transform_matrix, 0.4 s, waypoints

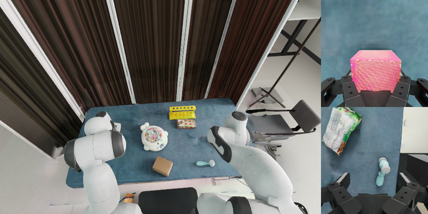R 345 -360 219, 0 0 -100, -100 -2 0, 85. L 532 381 55, 0 0 -100, -100 0 0, 60. Camera -84 22 1152, 64 -1 -76, -6 -100 -3
right matrix: 0.019 -1.000 0.003 0.345 -1.000 -0.019 -0.001 -0.360 0.001 -0.003 -1.000 0.219; gripper: 0.085
left matrix: -0.001 -1.000 -0.003 0.532 -1.000 0.001 -0.004 0.381 0.004 0.003 -1.000 0.055; gripper: 0.060

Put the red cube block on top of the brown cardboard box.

right matrix: 0.019 -1.000 0.003 0.344 -1.000 -0.019 -0.001 -0.361 0.001 -0.003 -1.000 0.220
left matrix: -0.008 -1.000 -0.003 0.530 -1.000 0.008 0.001 0.381 0.000 0.003 -1.000 0.117; gripper: 0.030
